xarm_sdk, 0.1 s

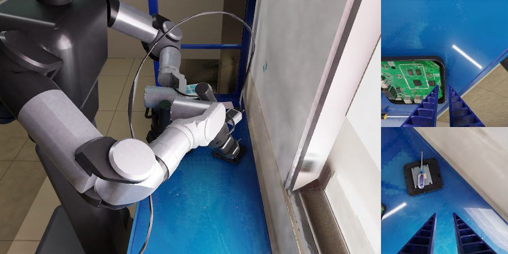R 443 -24 118, 37 43 -82, 76 -65 0, 29. L 217 96 23, -10 18 -98, -88 -48 0, 18. Camera 337 -682 786, -2 76 -65, 100 2 0
right.set_servo_cartesian([443.0, -23.6, 118.2, 179.8, -34.6, 49.7])
right.set_gripper_position(239)
left.set_servo_cartesian([216.6, 95.6, 22.6, -179.8, 12.0, -61.4])
left.set_gripper_position(147)

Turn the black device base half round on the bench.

right.set_servo_cartesian([443.0, -23.4, 118.2, 179.8, -34.6, 49.6])
right.set_gripper_position(246)
left.set_servo_cartesian([217.1, 95.3, 26.2, -179.8, 11.9, -61.5])
left.set_gripper_position(151)
